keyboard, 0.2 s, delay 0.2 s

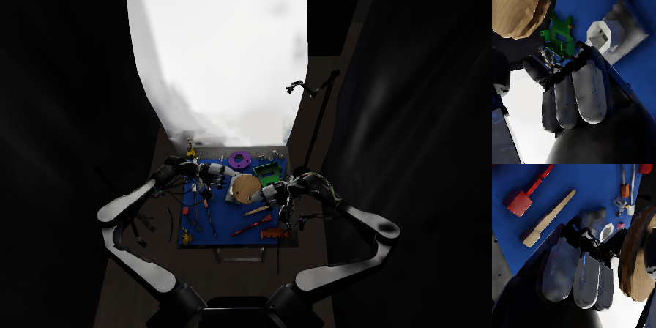R 32 1055 500, -97 -1 26, -6 -96 -28, 15, tips 47 93 64, 49 52 70, 27 75 4, 40 74 -11, 54 71 -26. L -50 1029 594, 91 -18 37, 7 95 30, 18, tips 31 -97 70, 28 -55 72, 13 -73 13, 26 -76 -3, 41 -77 -15. Camera 1206, 0 85 53, 100 0 0

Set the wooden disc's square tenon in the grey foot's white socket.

R> d1 f1 s1 x15 L> a5 w4 z5
